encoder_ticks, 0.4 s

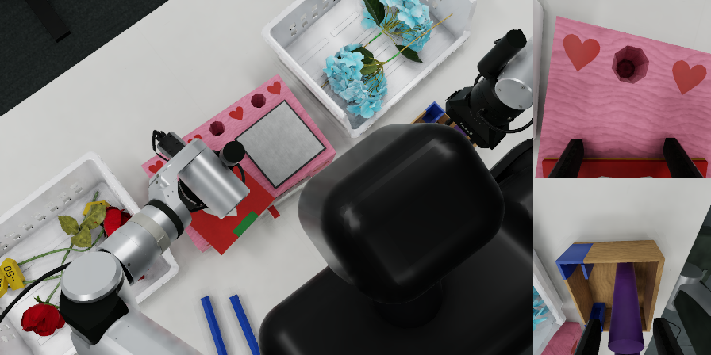R joints 13 -82 19 -111 -79 41 9, 140 -377 124, -1 23 -97, -99 -10 -1, 48. L joints -77 38 -85 -88 50 65 -3, 363 85 114, 20 4 -98, 19 -98 0, 74. Camera 104 121 1354, 15 -11 -98, -60 -80 0
2191,1113,2263,782,1150,2513,2146,48,1167,2477,1084,1045,2617,2792,2010,74

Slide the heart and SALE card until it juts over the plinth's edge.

2247,1057,2218,738,1120,2491,2161,48,1172,2514,1103,948,2607,2860,1901,74
